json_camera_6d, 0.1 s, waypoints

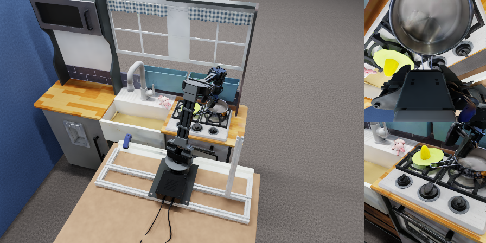R 118 -85 1231, -34 81 48, 53 59 -61, 47. Camera 895, 0 -71 -70
{"arm": {"position": [0.118, -0.085, 1.231], "rotation": [0.774, -0.051, 0.631, 0.534, 0.589, -0.607], "gripper": 0.047}}

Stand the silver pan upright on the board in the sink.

{"arm": {"position": [0.105, -0.056, 1.246], "rotation": [0.774, -0.038, 0.632, 0.530, 0.586, -0.613], "gripper": 0.048}}
